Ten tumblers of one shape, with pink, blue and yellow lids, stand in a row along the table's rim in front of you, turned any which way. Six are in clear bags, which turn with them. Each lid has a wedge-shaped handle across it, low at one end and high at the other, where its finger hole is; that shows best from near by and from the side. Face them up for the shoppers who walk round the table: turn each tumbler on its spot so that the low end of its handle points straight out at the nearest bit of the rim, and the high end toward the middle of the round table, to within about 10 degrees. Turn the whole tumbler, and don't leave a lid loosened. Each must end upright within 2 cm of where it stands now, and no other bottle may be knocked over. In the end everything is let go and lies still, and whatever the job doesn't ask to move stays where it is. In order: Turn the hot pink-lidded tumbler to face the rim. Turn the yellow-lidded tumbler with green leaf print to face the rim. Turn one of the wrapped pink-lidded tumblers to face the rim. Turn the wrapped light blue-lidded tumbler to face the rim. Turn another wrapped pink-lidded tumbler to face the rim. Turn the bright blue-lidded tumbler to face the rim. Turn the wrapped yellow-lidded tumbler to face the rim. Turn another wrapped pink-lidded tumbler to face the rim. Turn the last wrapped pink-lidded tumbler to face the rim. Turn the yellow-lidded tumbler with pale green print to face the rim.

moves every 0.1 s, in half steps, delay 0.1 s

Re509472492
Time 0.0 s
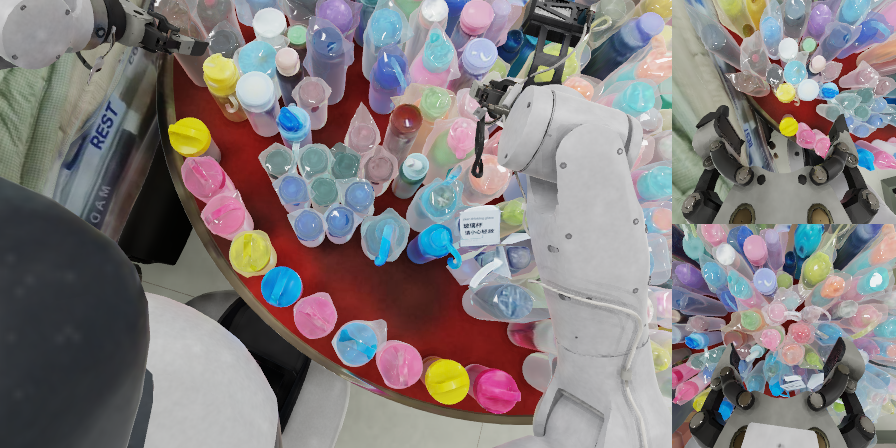C580 R564651321517581556596499472122e572623214 L441650349530582549584501446121e354568289

Re515444486
R508496498e517428482
R511494498e511424484
R511494498e508424486
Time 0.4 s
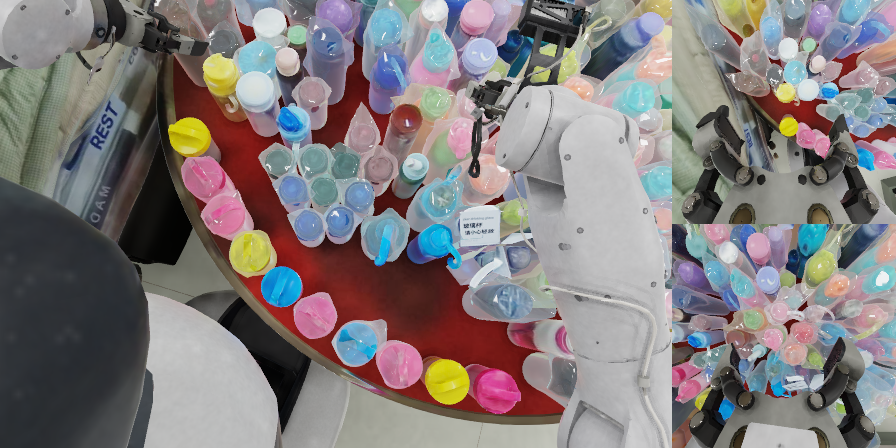C580 R563652322516582556596500473121e574614213 L441650349530582549584501446121e354568289

R511492498e503424489
R511492498e497422490
R509492499e493422492
R507492500e488424496
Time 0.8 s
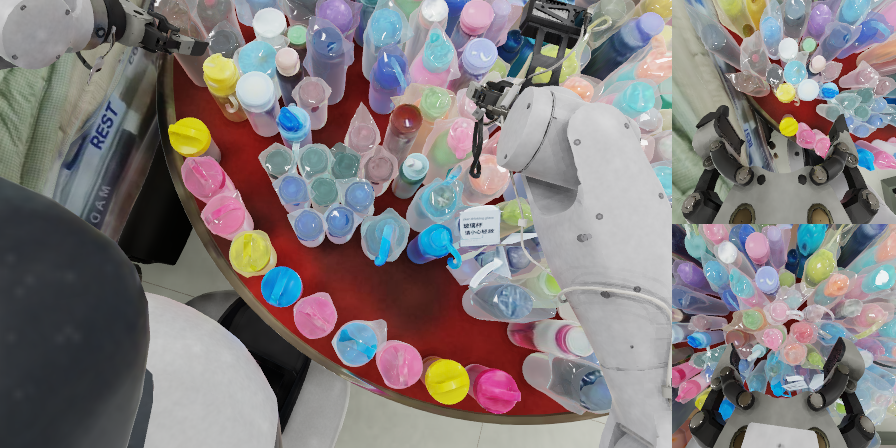C580 R563652321516582555596500472121e573598211 L441650349530582549584501446121e354568289

R505492501e483424499
R507492500e478424502
R507492500e474426504
R505492501e469428507
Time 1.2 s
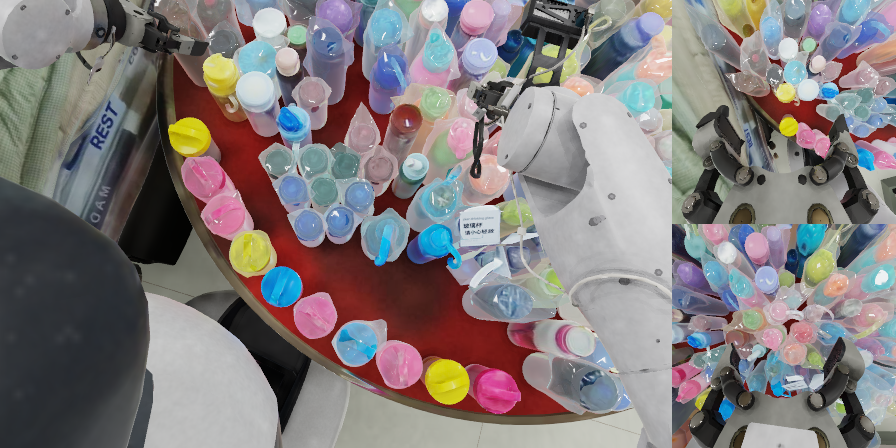C580 R564652321516582556596500472121e570586211 L441650349530582549584501446121e354568289

R505494501e464430510
R505494501e461432512
R506494499e456436513
R506494499e453438515
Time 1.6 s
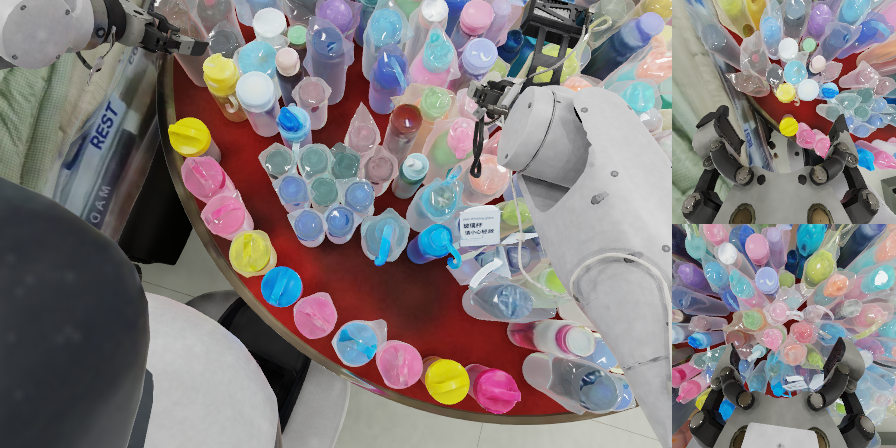C580 R564651321516581556596500472121e562572213 L441650349530582549584501446121e354568289

R504496500e463456513
R504498500
hold
hold
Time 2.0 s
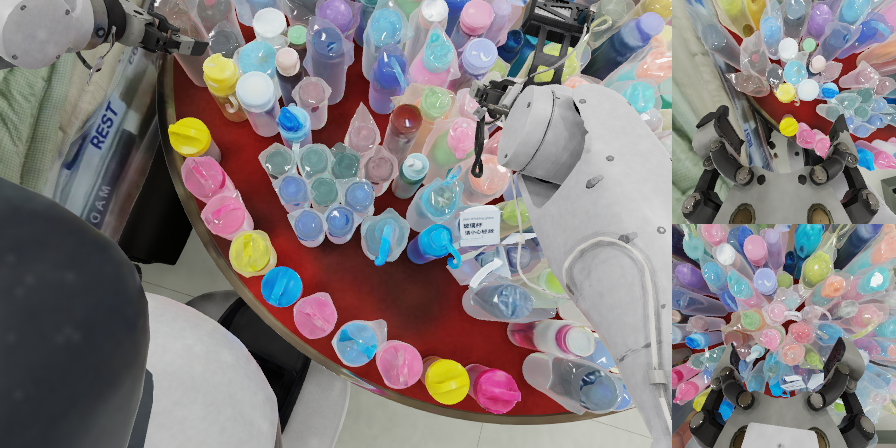C580 R564651321517581555596499472121e558567215 L441650349530582549584501446121e354568289

hold
hold
R501498486499504503460
R502500473498506504460
R507502438491520505460
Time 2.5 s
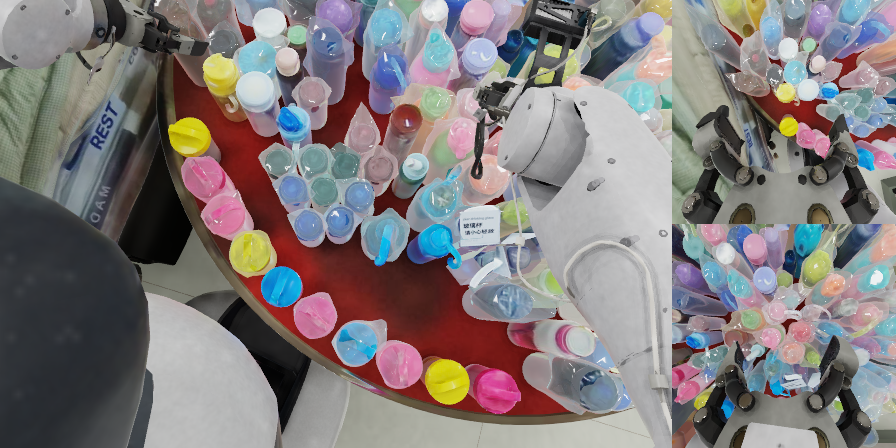C580 R565651317518583553595500468086e559566211 L441650349530582549584501446121e354568289

R508504409487532506460
R506504386485538509471
R507506372483542510484
R508510367484544512500
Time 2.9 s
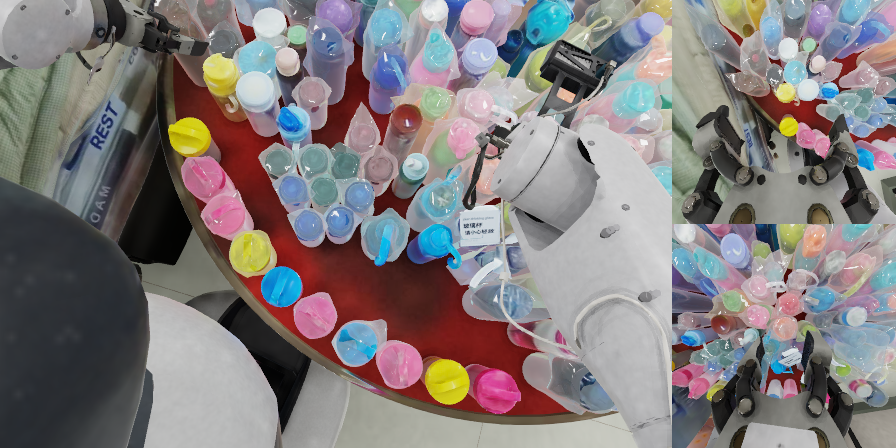C580 R566652297526588539584500445052e560565201 L441650349530582549584501446121e354568289

R506512368485544514500
R506516368486544515500e493492423
R506520370489544516500e486490422
R514524368488546514500
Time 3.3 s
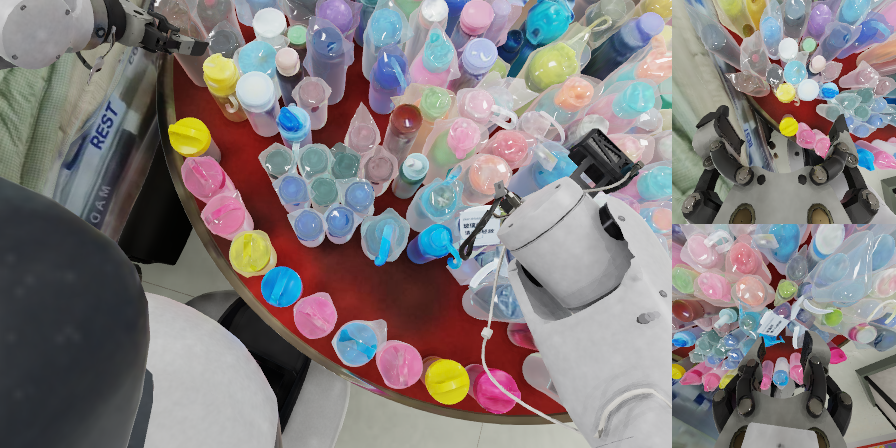C580 R568657267525595518559500419052e560565184 L441650349530582549584501446121e354568289

R510530370489546516500
R506540375493546519500e474494427
R508544374493546519500e466488432
R510552377493546519500
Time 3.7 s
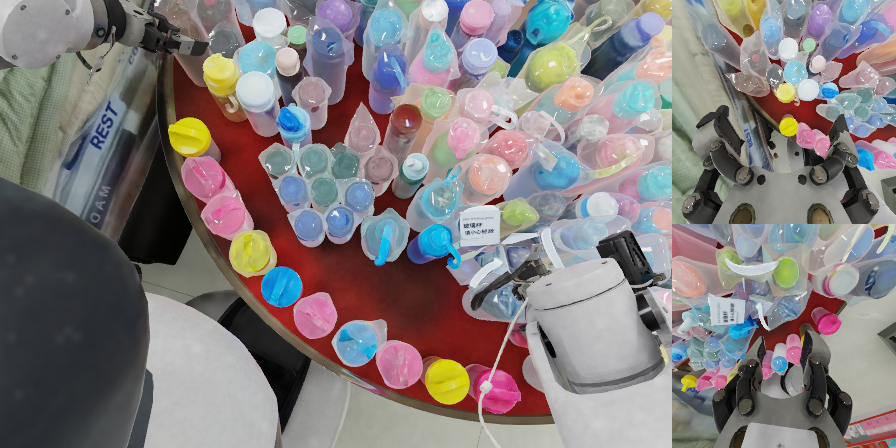C580 R569665241516599505530500404052e556565171 L441650349530582549584501446121e354568289

R510560382495546519500
R505578392498546520500e475484482
R503588397498546520500e485478509
R507590407493536516500
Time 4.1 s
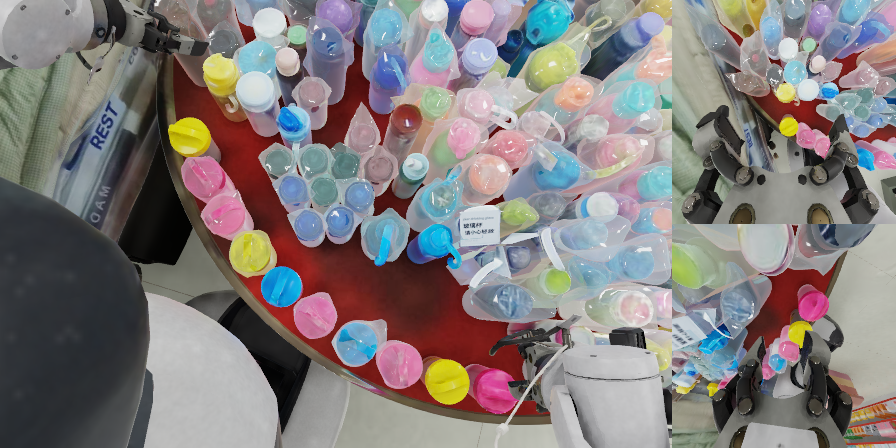C580 R570679224505600503502503400052e553564166 L441650349530582549584501446121e354568289

R504590430496526512500
R499568461497514507500e529520520
R495546477498504504500e521512523
R498522489
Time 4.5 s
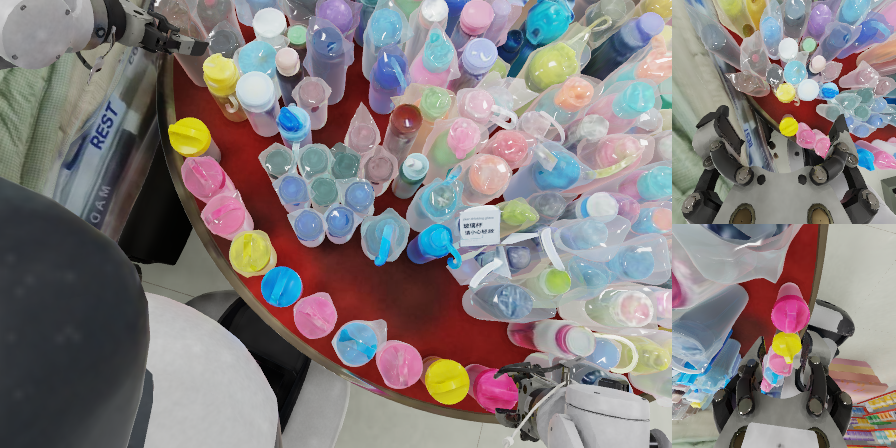C580 R571692215500600501491501400051e556566168 L441650349530582549584501446121e354568289

R499510494
hold
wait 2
R497518495500502500491
R494534494500502500491
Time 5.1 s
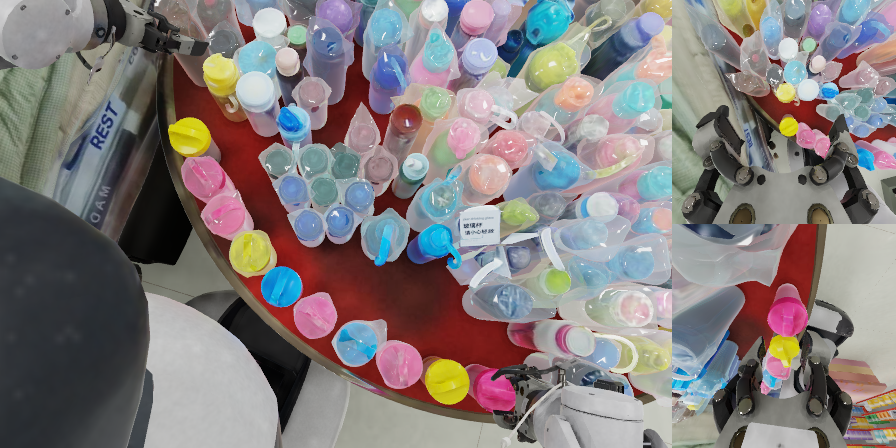C580 R571695214501600501490501400047e558568170 L441650349530582549584501446121e354568289

R490542495499500503482
R493542497499500503482
R496530498498500501482
R496518498498500501482
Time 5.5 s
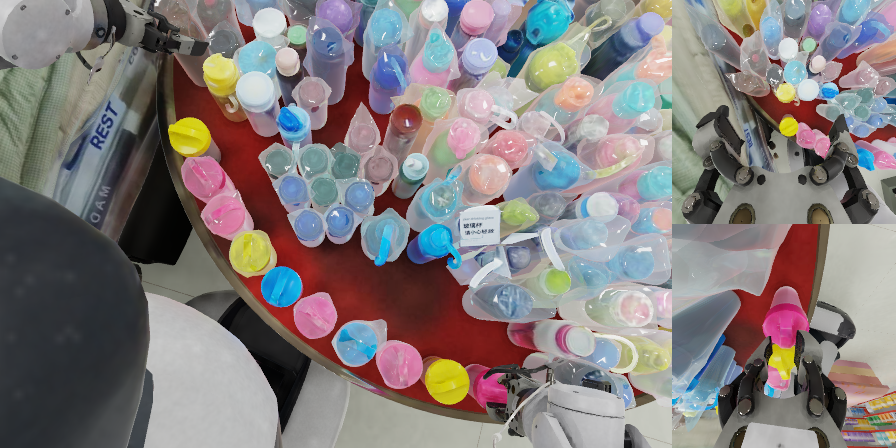C580 R570702213500600500490500401023e561572170 L441650349530582549584501446121e354568289

R498506501500500500483
R500500500500500500486
R498496501500488500489
R498494501501474502494
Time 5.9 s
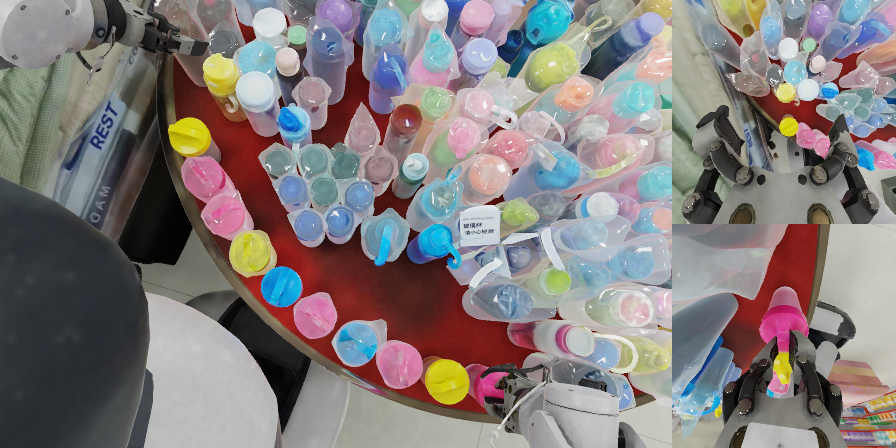C580 R570702213500600500493500400014e562573171 L441650349530582549584501446121e354568289

R499494503500444500494
R501496502500420500494
R500498500498412501490
R500500496497412499490
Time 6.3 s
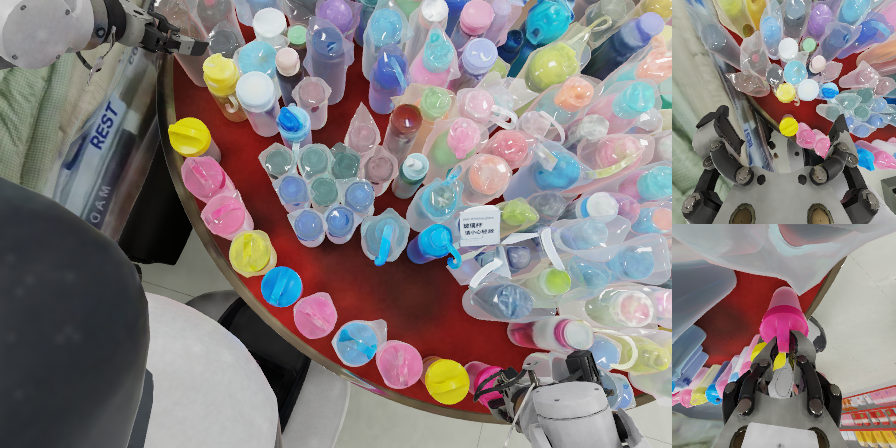C580 R570701214500600501550501414014e561569176 L441650349530582549584501446121e354568289

R502498496499410498490e494472553
R498498497497410499490e493474554
R499498494496410500490
R498500497497410499490
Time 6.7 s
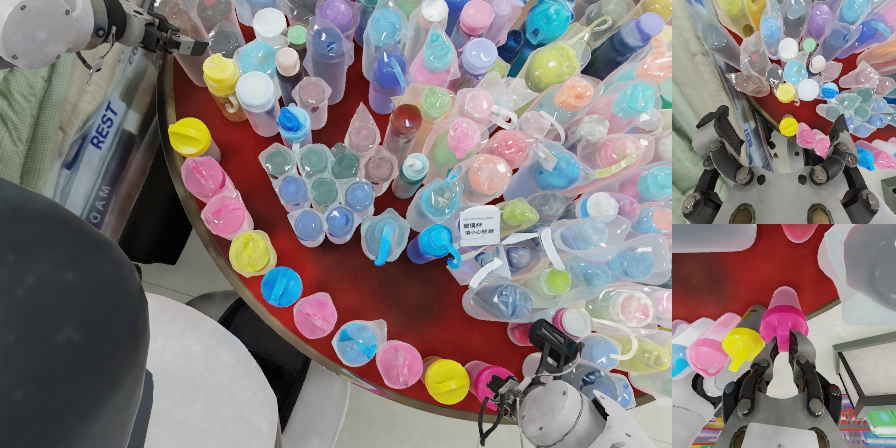C580 R570701214499600501590501456014e561566183 L441650349530582549584501446121e354568289

R501500495499436498490
R499500498500462500490
R499500498498484501490
hold
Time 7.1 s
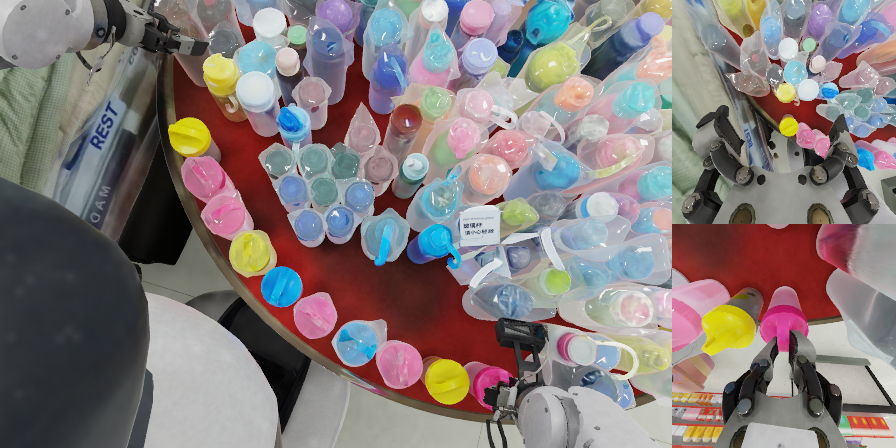C580 R570702213499600500599501487014e560564188 L441650349530582549584501446121e354568289

hold
hold
hold
hold
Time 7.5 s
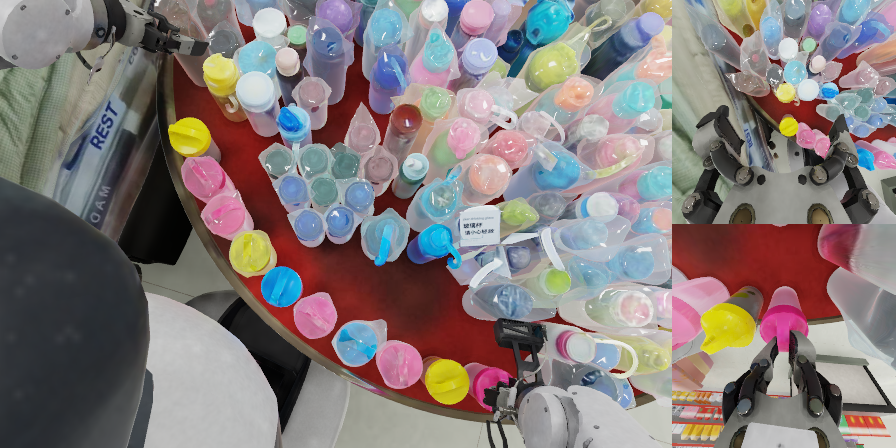C580 R570702213499600500599501487014e560564188 L441650349530582549584501446121e354568289

hold
hold
hold
hold
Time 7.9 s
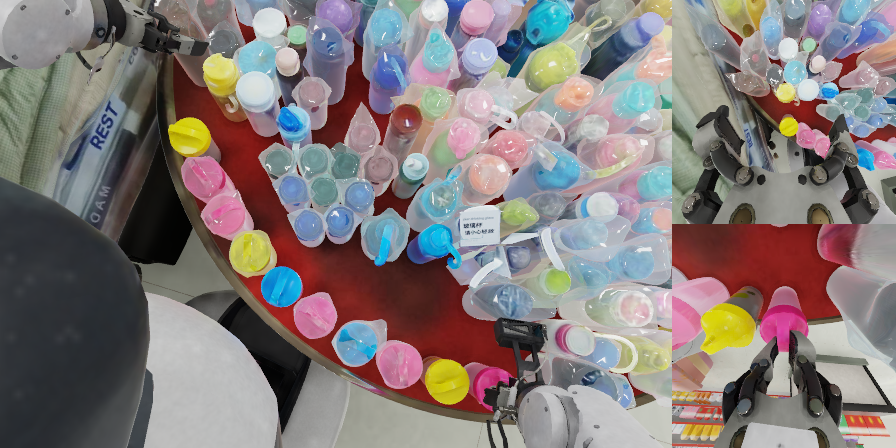C580 R571701213499600500599500487014e560564188 L441650349530582549584501446121e354568289

hold
hold
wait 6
R500492500502500499537
R500484500502498499537
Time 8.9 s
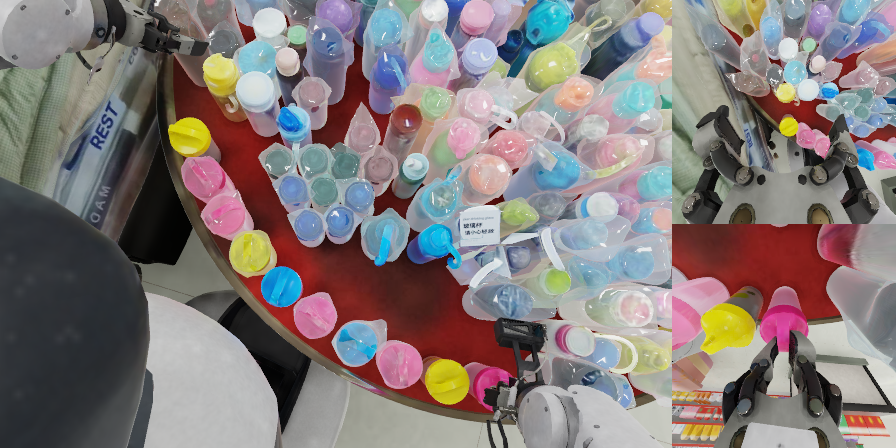C580 R571701213500600500599500487020e559563188 L441650349530582549584501446121e354568289

R494468501500484500530
R487458501500468500511
R474466504499430498500
R461478505501400497500
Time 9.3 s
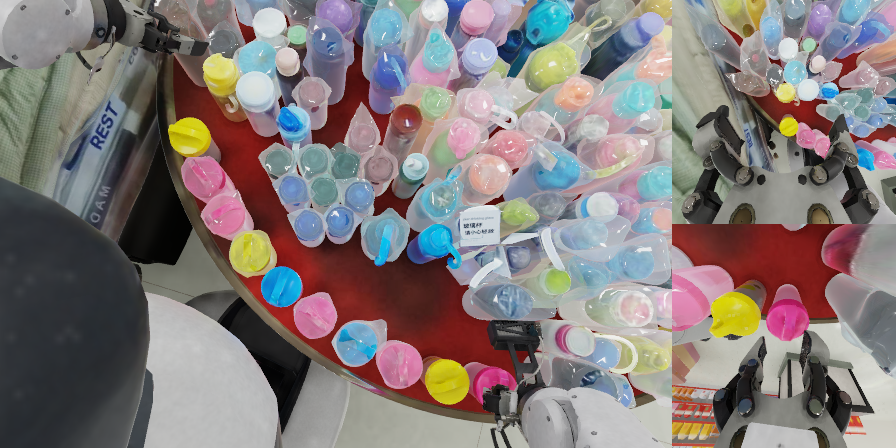C580 R568694214501600500597499525049e554558189 L441650349530582549584501446121e354568289

R450490507500390500500
R450494507498390501500
R450500507499388503500
R448502506499388503500
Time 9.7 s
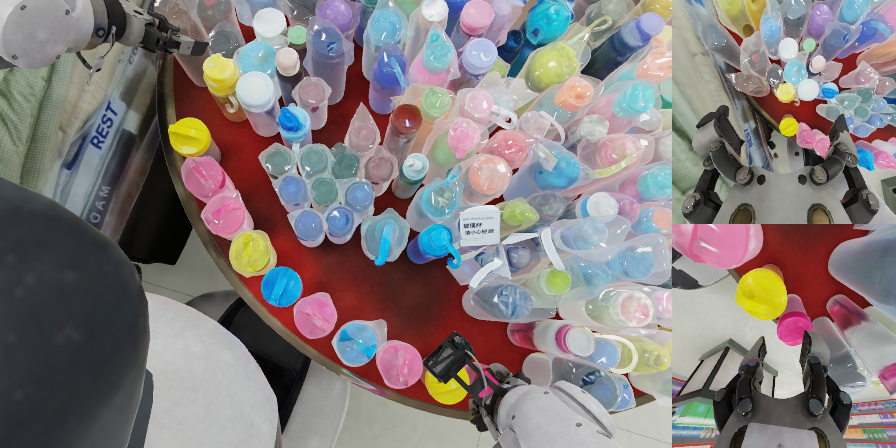C580 R560693216501600501556499583049e551555193 L441650349530582549584501446121e354568289

R447506504498388508500e492494540
R447508504495388515500e493498551
R463508501495420510500
R477506500497452507500
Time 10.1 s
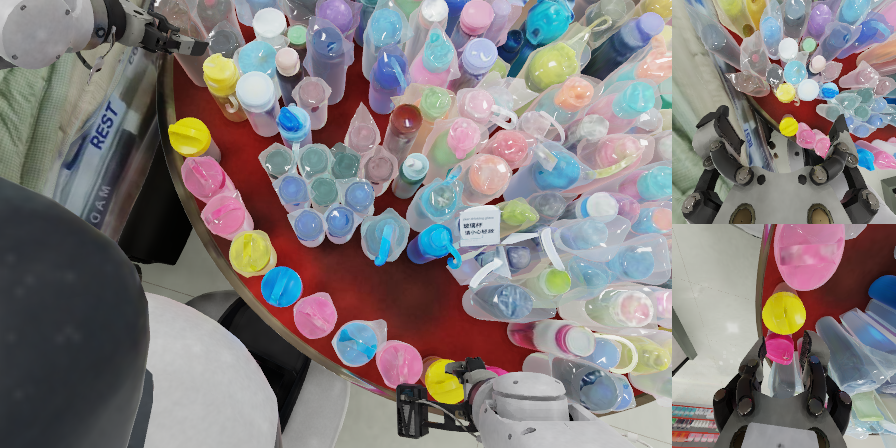C580 R550694218495600497483502598049e550554199 L441650349530582549584501446121e354568289

R486502499500478504500
R492500498
R496500498
hold
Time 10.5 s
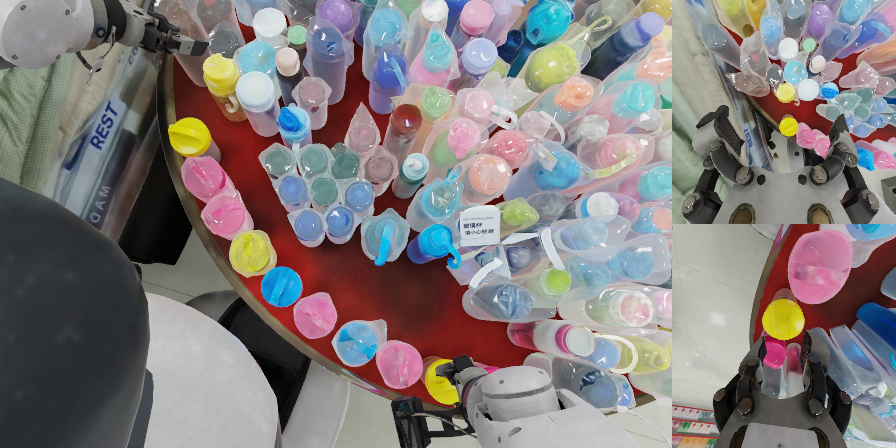C580 R549694218494600497477502597049e550555202 L441650349530582549584501446121e354568289

hold
R498514497501500497491
R500526496502502496491
R494534494504502495482
R493534497504500495482
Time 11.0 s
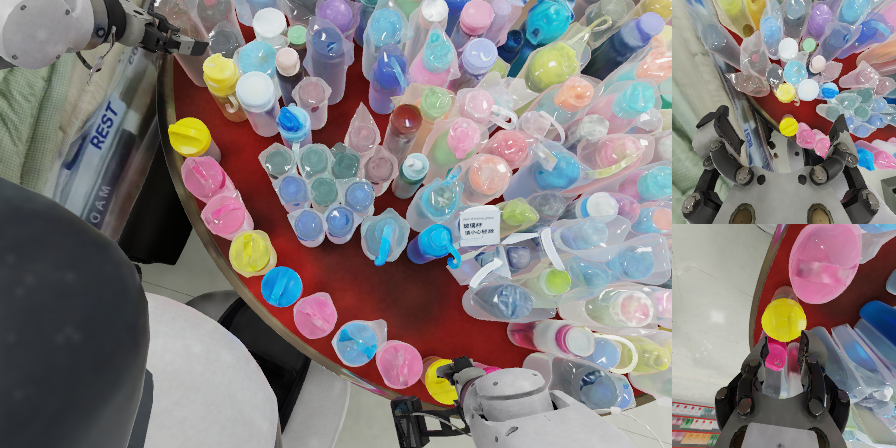C580 R551698218499600499478501597038e552557202 L441650349530582549584501446121e354568289

R491524496502500496482
R492514498502500499482
R492506498501500502484
R495502499499500503487
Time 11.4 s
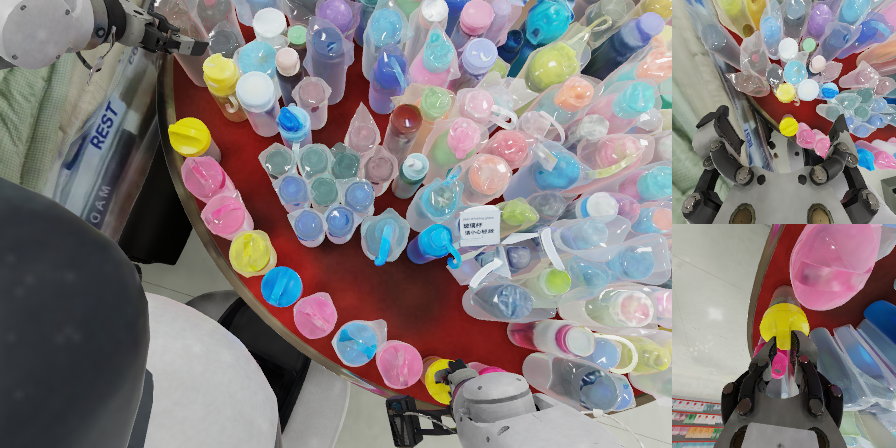C580 R550702217501600500477500597014e556560203 L441650349530582549584501446121e354568289

R497498499498514501489
R499496498498528501494
R499496503502560499494
R499498503502588499494
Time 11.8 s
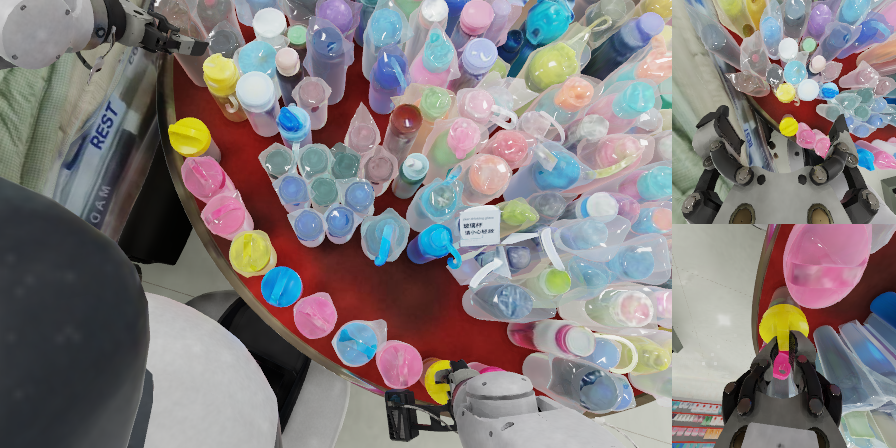C580 R550701217501600499501501600014e557561200 L441650349530582549584501446121e354568289

R496500500501598502490
R495500503503598501490e511510468
R498500504503596501490e510510470
R498500501500596500490
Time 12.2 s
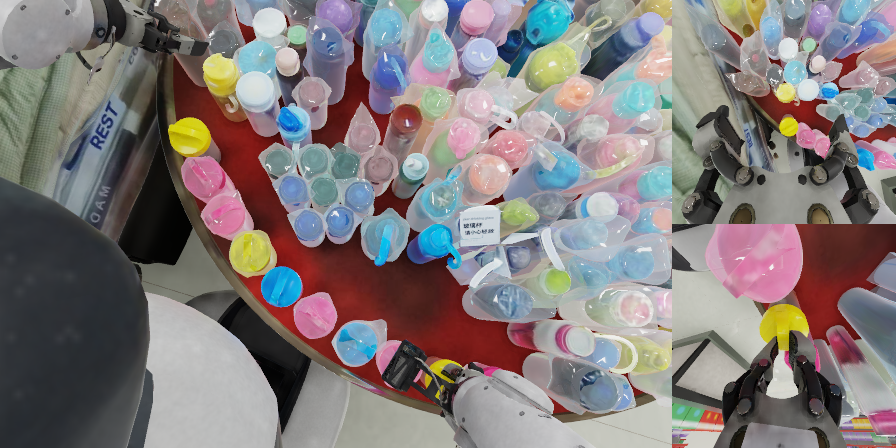C580 R550701217500600499567500574014e559563193 L441650349530582549584501446121e354568289

R498500501500598500490
R499500505503598501490
R498500504503598501490
R498500504503598501490
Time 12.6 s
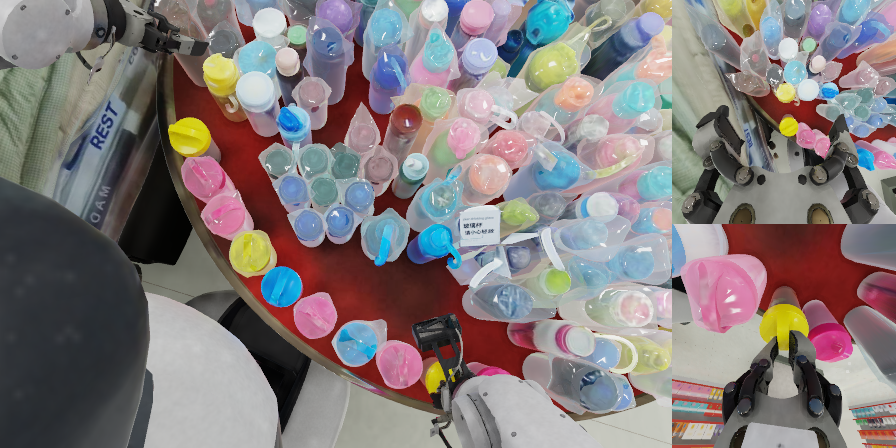C580 R550701216500600499599500511014e561567185 L441650349530582549584501446121e354568289

R498502504503570501490
R499504505503542501490e506514482
R499502505501520502490e503506498
hold
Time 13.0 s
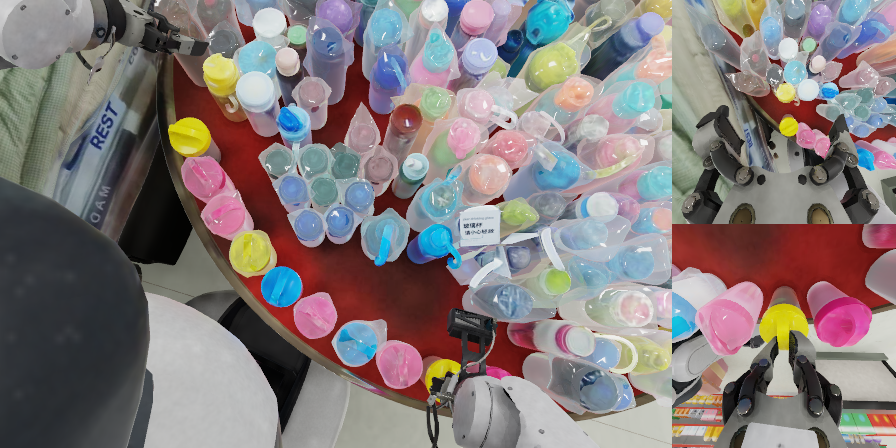C580 R550701216500600500597500474014e563570179 L441650349530582549584501446121e354568289

hold
hold
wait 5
R499490498498500501537
R499482498498500504537
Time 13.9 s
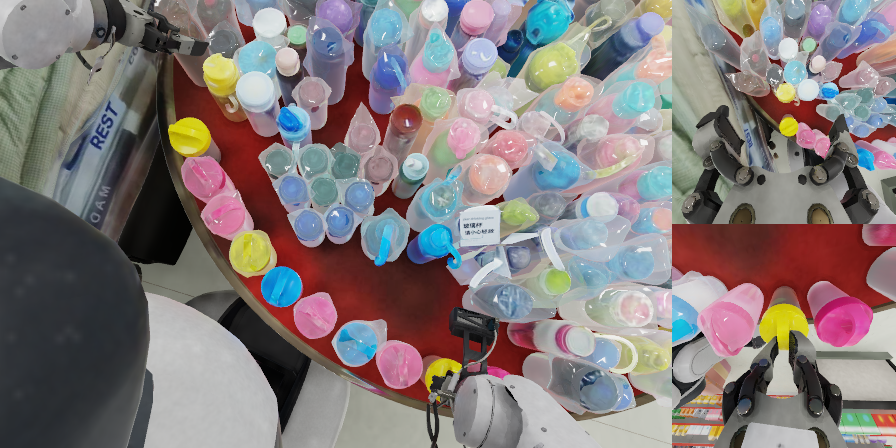C580 R549700216498600499597502474030e561568179 L441650349530582549584501446121e354568289

R499464503498486508530
R499452503499472510511
R501464506507440508500
R492480507515414510500
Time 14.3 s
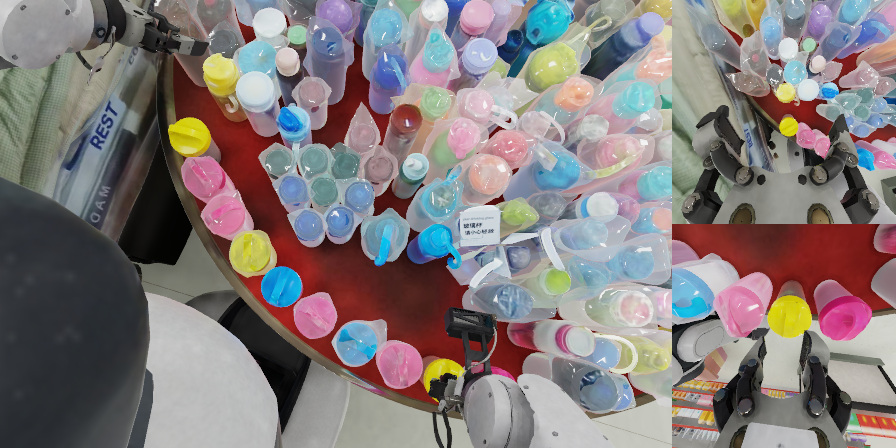C580 R548693218490599500599510508050e557563179 L441650349530582549584501446121e354568289

R483490503519406512500
R483494503522406510500
R483496503523408507500
R480496505522410505500e499500494
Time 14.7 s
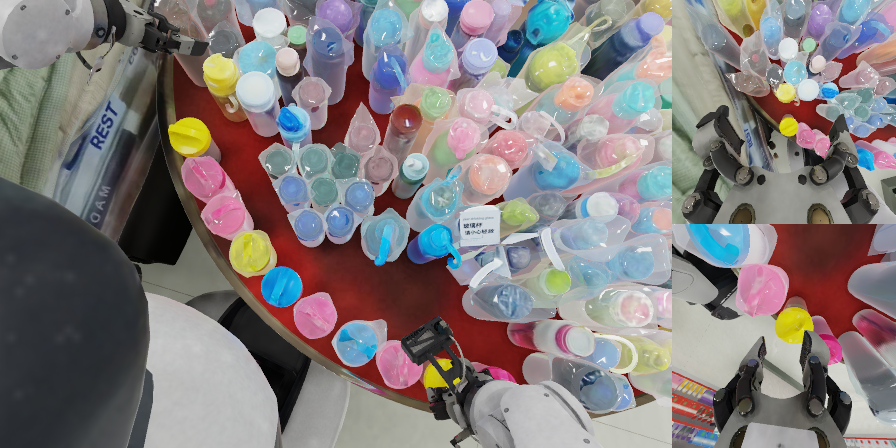C580 R544692219482598506569509572050e555561178 L441650349530582549584501446121e354568289

R478498506519410505500e503504498
R477498505515408502500
R476498507512406504500
R476500507509406506500
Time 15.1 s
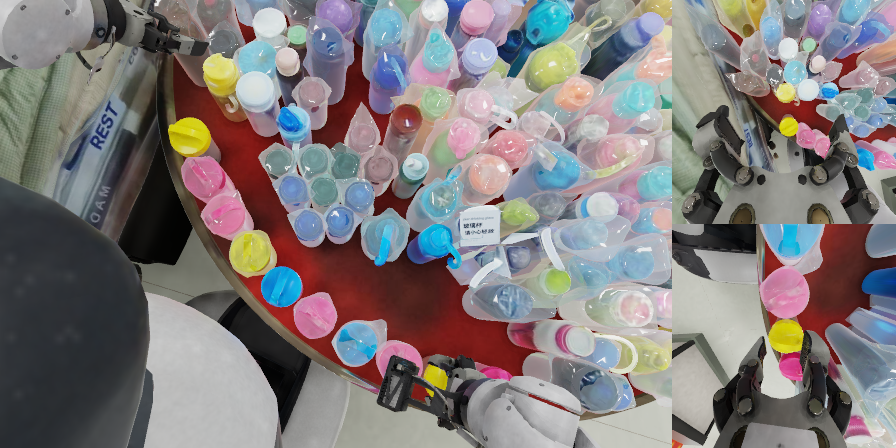C580 R540692220477597502516502599050e557563178 L441650349530582549584501446121e354568289

R477502509503406510500
R476502507498406513500
R476502507494404513500e522512583
R477504505493404511500e510500606
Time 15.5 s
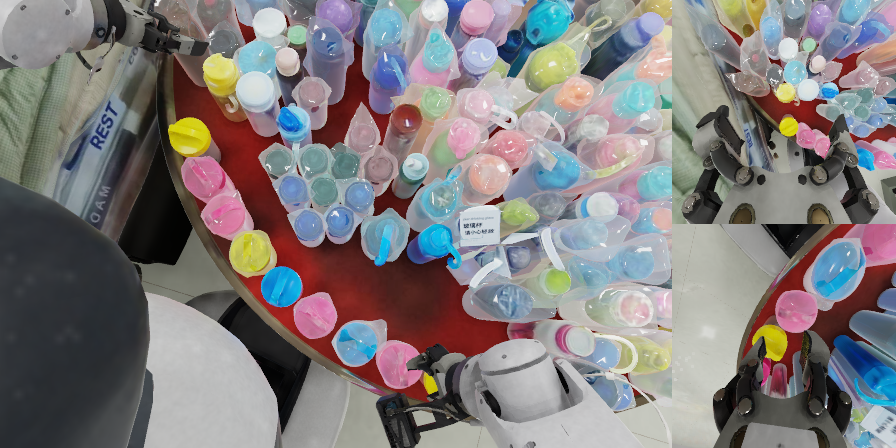C580 R535692222475595482442500581050e561566189 L441650349530582549584501446121e354568289

R479506504489400509500
R479506501486400508500
R478506502487400506500
R479506501485400502500e443490637
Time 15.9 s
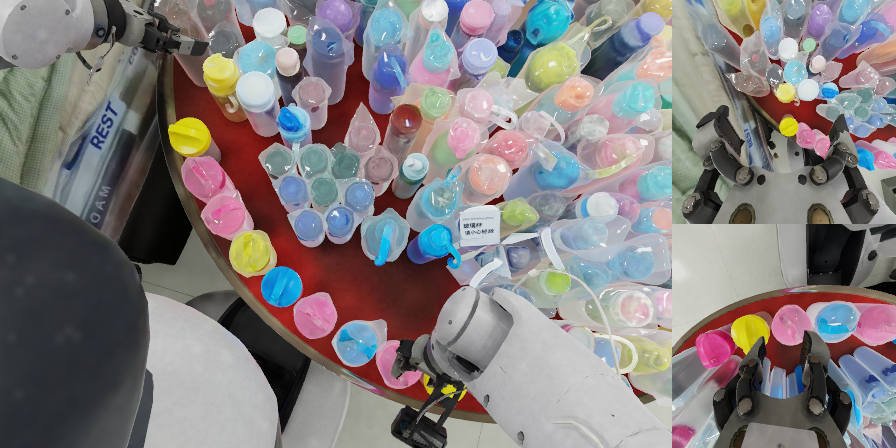C580 R532693223488593464405500533050e559566208 L441650349530582549584501446121e354568289

R483504499487428501500e445490606
R491502496490454499500
R498502497496478500500
R498500497498492501500
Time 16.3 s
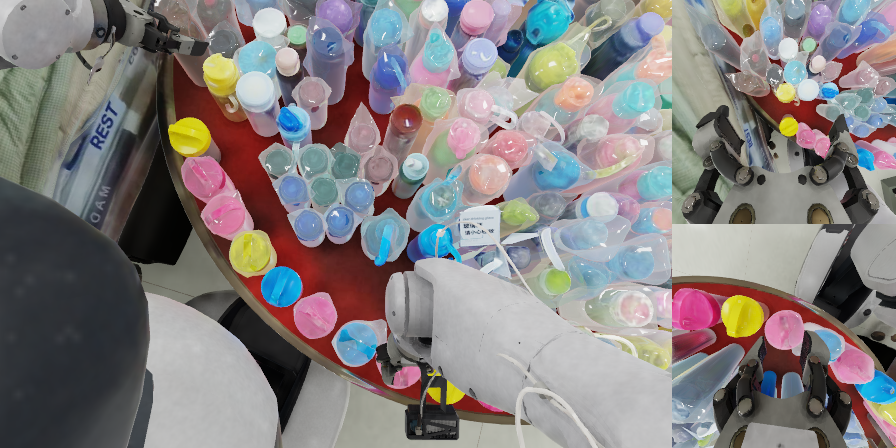C580 R529693223502590457400500496050e552565223 L441650349530582549584501446121e354568289

R500500496
R500500496
R500500496
R500500496
R500500496
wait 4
R502512499500500500491
R501524497500500500491
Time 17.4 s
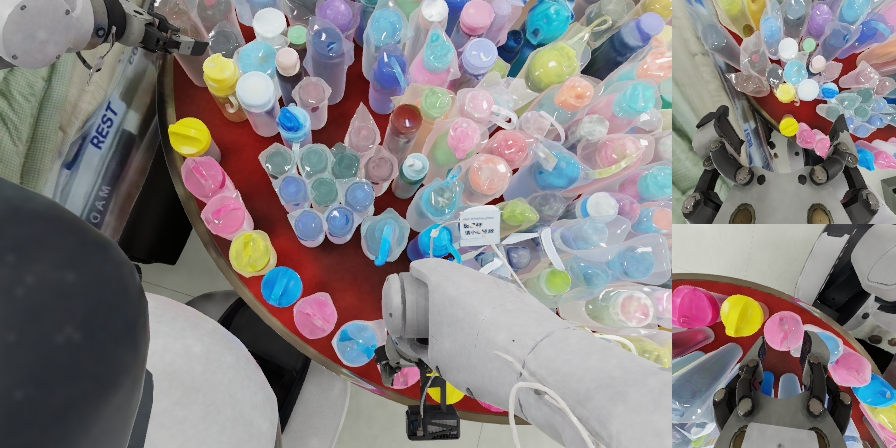C580 R529695222502590457400500495045e552567225 L441650349530582549584501446121e354568289

R502532499499500498482
R502532499499500498482
R501522502500500500482
R501512502500500500482
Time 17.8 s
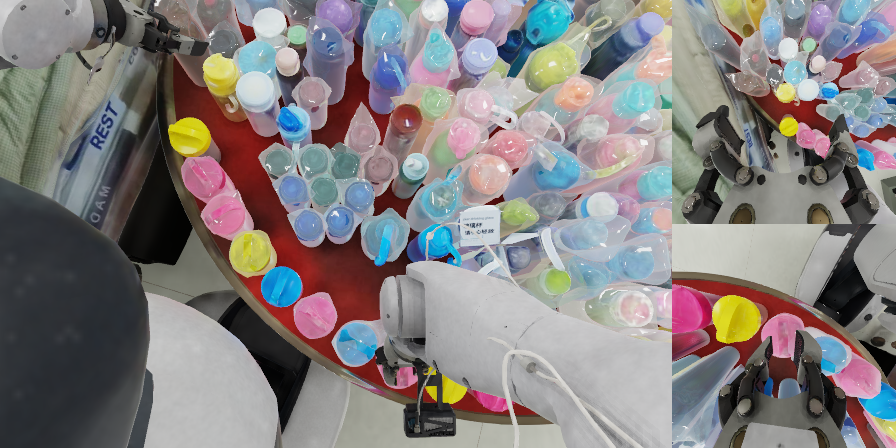C580 R529700222502590456400500495022e553570228 L441650349530582549584501446121e354568289

R502506503500500500484
R502502503502500499487
R500498504502490499489
R500496504502478499494
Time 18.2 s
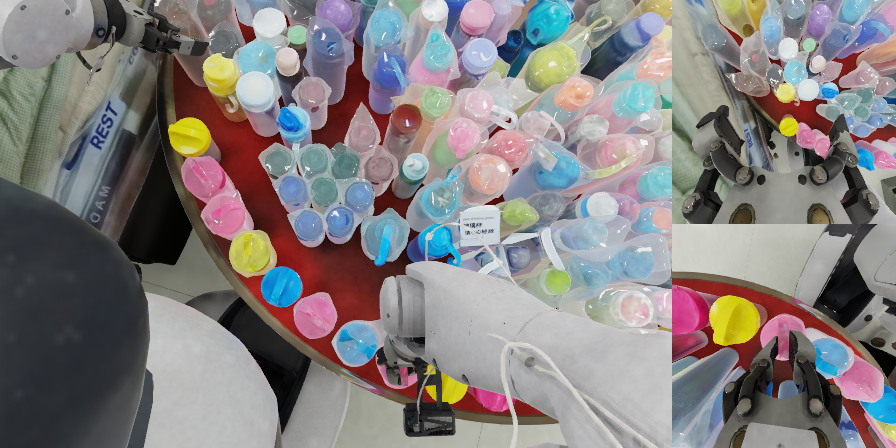C580 R529700222503590456400500493014e552571230 L441650349530582549584501446121e354568289

R500496504500450500494
R501496502500426500494
R499498498498418501490e414480559
R499498498498418501490e406482557
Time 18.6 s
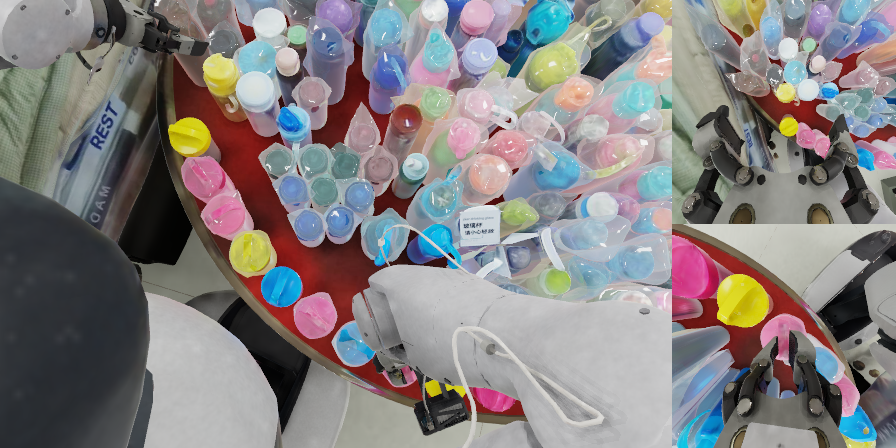C580 R530700222524590464417500444014e542568238 L441650349530582549584501446121e354568289

R502498499498440497490
R499498498499462498490
R500500500500482500490
hold
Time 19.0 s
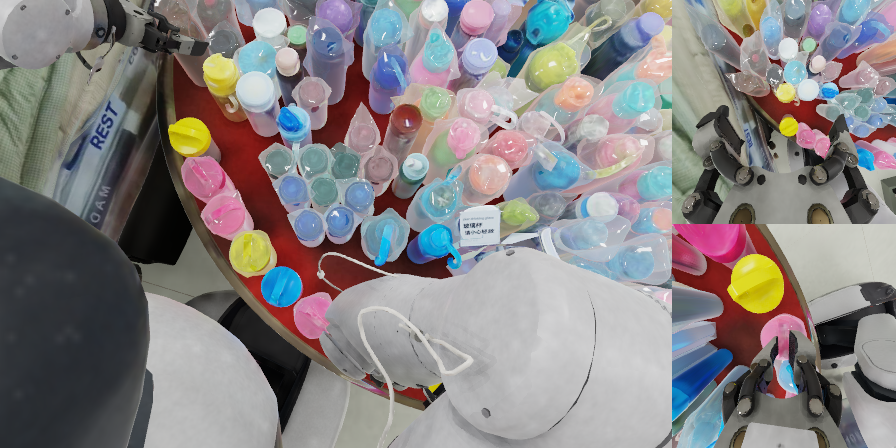C580 R530700222532590470432500426014e533567243 L441650349530582549584501446121e354568289

hold
hold
R499492503499500498537
R499484503496502498537
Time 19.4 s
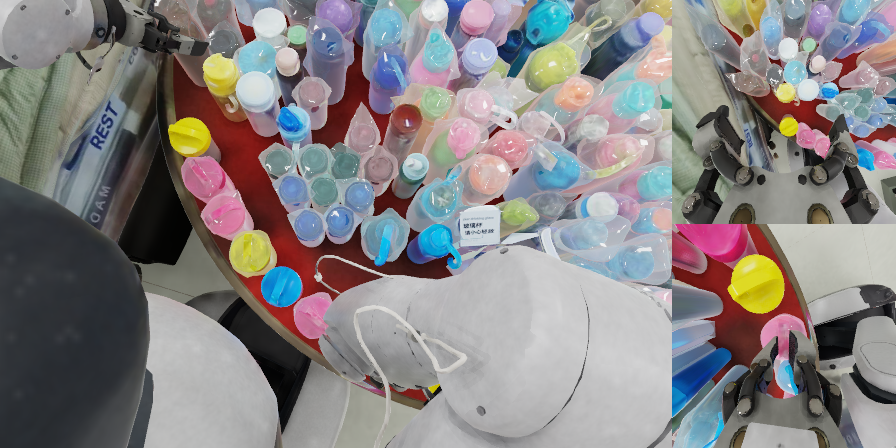C580 R530699221533589469432499426029e533565241 L441650349530582549584501446121e354568289

R499470503497514499530
R499460505500528500511
R500468507506558499500
R500482507509584499500
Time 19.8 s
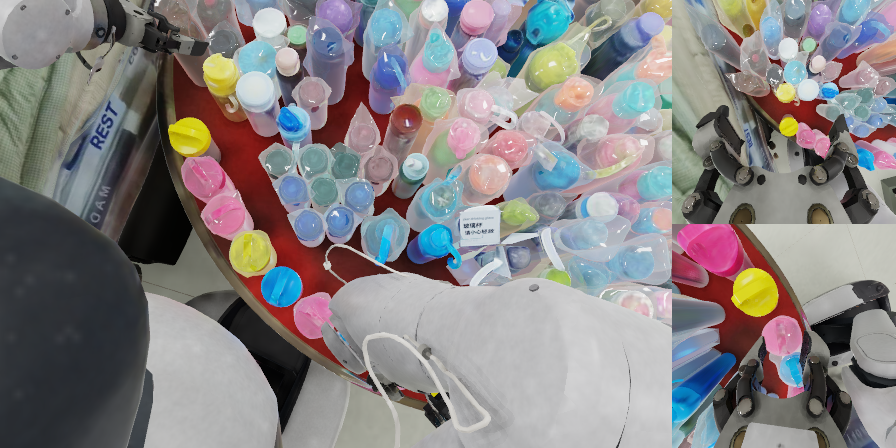C580 R529693221522589460414499449049e538562234 L441650349530582549584501446121e354568289

R500492507506596499500
R500496507504598500500e545498451
R500498507503598501500e538498451
R505498509502596499500
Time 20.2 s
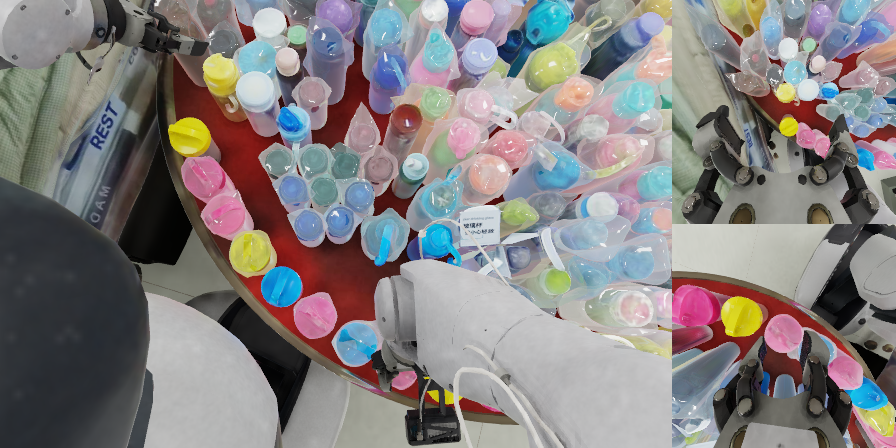C580 R528692221496589456400500508049e546561225 L441650349530582549584501446121e354568289

R504500507502598499500
R501500506502598499500
R501500506502598499500e533500426
R503500505502598499500e524498427
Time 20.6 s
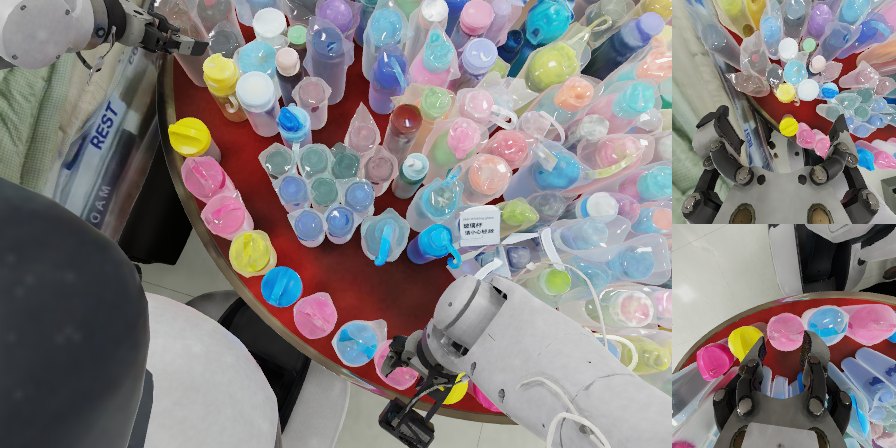C580 R527691223469590468429500570049e554562212 L441650349530582549584501446121e354568289

R507502503502596499500
R501502502500596500500
R499502503500596500500
R500502500500596500500
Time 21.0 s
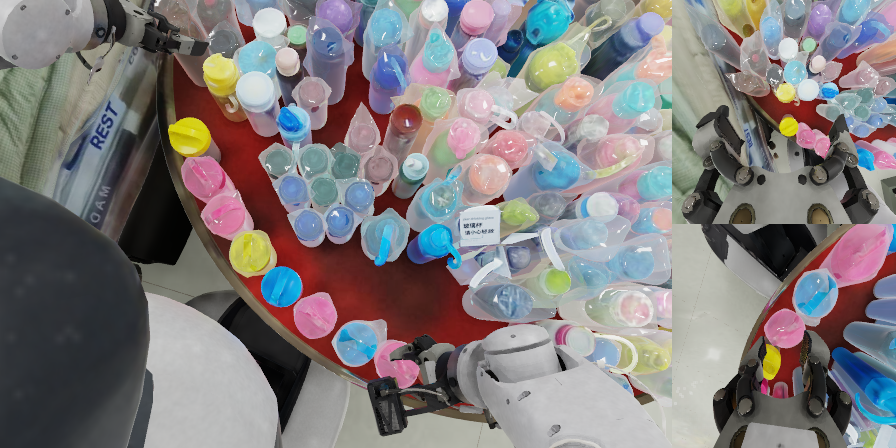C580 R529692224457590495490501600049e557561198 L441650349530582549584501446121e354568289

R500502500499596503500
R500504500499594505500e492494460
R499502498498566508500e496498479
R499502494496540509500
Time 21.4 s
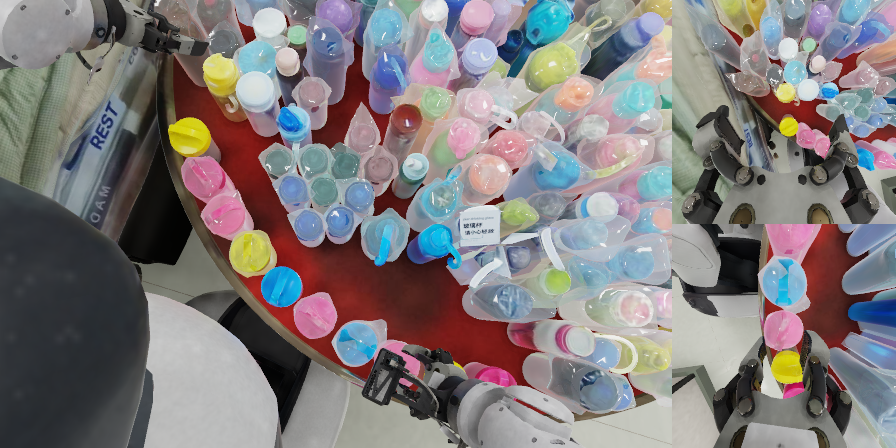C580 R529693224459589521549503587049e557561189 L441650349530582549584501446121e354568289

R500500500499518505500
hold
hold
hold
